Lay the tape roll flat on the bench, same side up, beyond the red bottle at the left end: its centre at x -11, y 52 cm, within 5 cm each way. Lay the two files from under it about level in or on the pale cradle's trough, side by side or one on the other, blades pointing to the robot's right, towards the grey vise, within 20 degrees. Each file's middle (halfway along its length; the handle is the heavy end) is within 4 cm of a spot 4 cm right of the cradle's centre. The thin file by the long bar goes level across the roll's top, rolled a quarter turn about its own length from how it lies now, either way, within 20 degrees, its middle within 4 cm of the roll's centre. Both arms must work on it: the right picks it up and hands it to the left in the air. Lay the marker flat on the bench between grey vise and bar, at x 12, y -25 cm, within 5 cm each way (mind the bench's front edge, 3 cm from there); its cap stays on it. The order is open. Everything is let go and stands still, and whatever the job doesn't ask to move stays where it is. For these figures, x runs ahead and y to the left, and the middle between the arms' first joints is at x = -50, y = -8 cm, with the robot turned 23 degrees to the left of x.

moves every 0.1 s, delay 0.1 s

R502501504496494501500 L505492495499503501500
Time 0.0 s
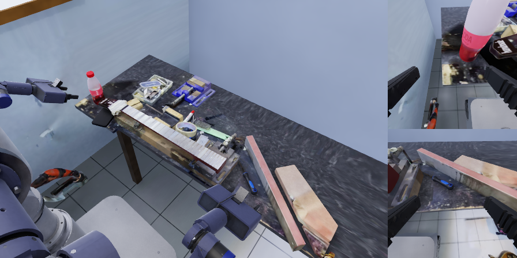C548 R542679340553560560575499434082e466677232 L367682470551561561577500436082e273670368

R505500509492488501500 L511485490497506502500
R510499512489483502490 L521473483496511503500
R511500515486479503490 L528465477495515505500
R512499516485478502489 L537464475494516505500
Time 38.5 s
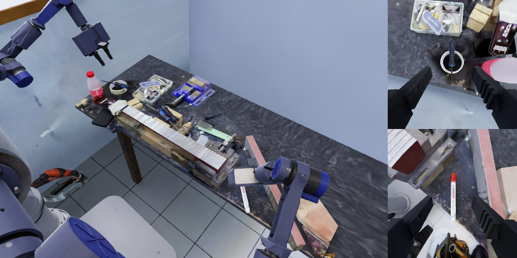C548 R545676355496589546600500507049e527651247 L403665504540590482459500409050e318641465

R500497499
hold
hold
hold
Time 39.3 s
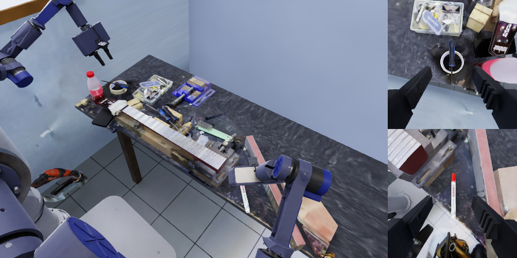C548 R545675355497589546600500507049e528650247 L403665504540590482459500409050e318641465

hold
hold
hold
hold
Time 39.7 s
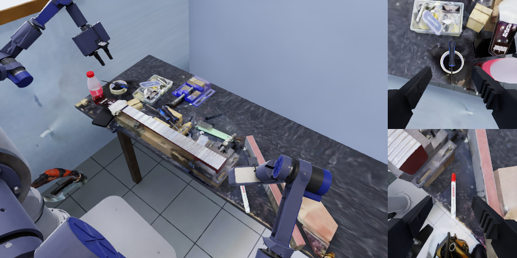C548 R545675355497589546600500507049e528650247 L403665504540590482459500409050e318641465

hold
hold
hold
hold
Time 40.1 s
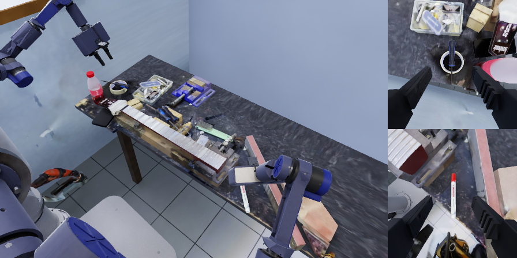C548 R545675355497589546600500507049e528650247 L403665504540590482459500409050e318641465

done
